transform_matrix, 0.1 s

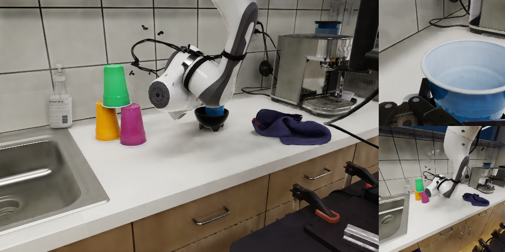R 675 -41 122, 47 -86 -22, -88 -48 2, 81. Camera -131 572 385, 79 -50 -35, -54 -84 0
matrix: 0.119 -0.876 0.468 0.675 -0.184 -0.482 -0.857 -0.041 0.976 0.016 -0.218 0.122; gripper: 0.081

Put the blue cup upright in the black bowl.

matrix: 0.100 -0.877 0.470 0.680 -0.186 -0.480 -0.857 -0.039 0.978 -0.001 -0.211 0.118
